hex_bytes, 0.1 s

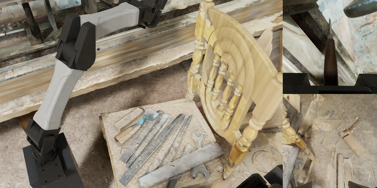R 208 502 110, 68 64 37, 48 0 -88, 74. L -2 554 904, -38 36 85, 40 -77 51, 26. Camera 846, 0 75 66, 100 0 0

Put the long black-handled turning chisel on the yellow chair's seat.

80080080080080080000080C8007DB7F9805806FFF
